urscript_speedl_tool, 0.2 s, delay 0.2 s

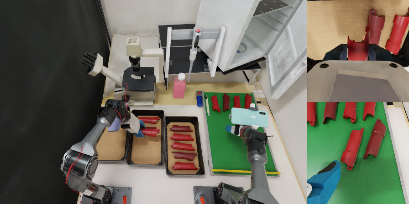R 404 885 415, 20 80 57, 97 -10 -21, 48. L -74 907 417, 26 96 10, 4 -11 99, 34. Camera 1007, -2 83 56, 100 2 0

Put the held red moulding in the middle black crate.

speedl(in_tool([0.016, 0.048, 0.035, -0.05, -0.04, 0.22]), a=5) # right
rq_move(158) # right
speedl(in_tool([0.001, 0.000, -0.001, 0.00, 0.00, 0.00]), a=5) # left
rq_move(202) # left
